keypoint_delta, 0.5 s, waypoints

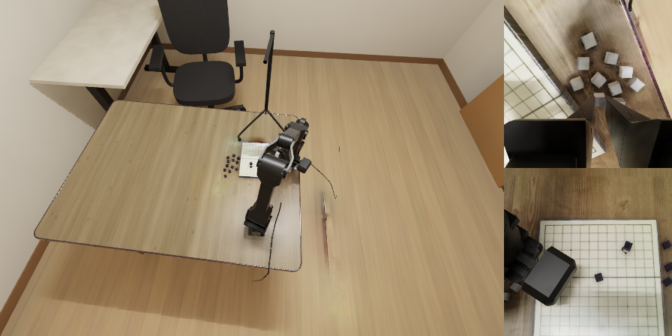R 159 841 477, 0 100 0, 81 0 -58, 8. Camera 865, 0 88 48, 100 0 0

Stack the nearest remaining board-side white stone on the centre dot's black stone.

R499488499503499496496499502
